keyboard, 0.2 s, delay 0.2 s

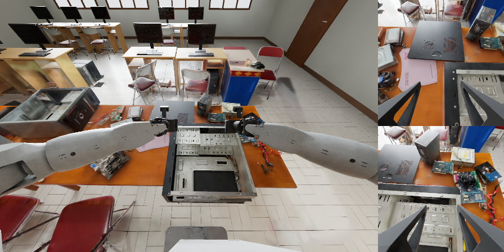R 250 540 468, -4 73 68, 100 2 3, 63. L -126 542 474, 0 72 69, 100 0 0, 83. Base. Head 0 50. Camera 784, 0 76 65, 100 0 0

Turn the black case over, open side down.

B -7 -7 -0.2
